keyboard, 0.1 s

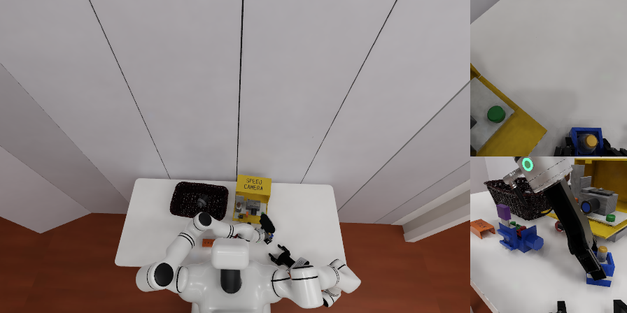R 225 1407 283, -58 47 66, 75 -1 66, 60. L 190 1402 363, 43 87 24, 49 0 -87, 36. Camera 1435, 1 85 52, 100 -1 0

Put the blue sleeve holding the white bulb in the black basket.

L> x36
